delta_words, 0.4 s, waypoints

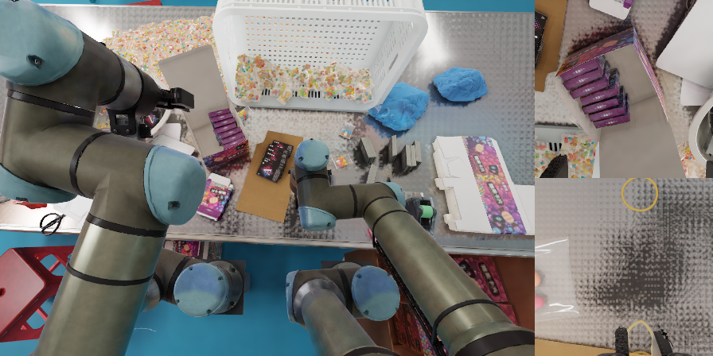R 91 792 248, 0 100 0, -9 0 -100, 18. L -226 435 342, 0 89 46, -100 0 0, 88. Camera 852, -1 93 37, 100 2 0

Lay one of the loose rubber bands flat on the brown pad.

R left 61 down 24 away 30 tipaway 0 open 1
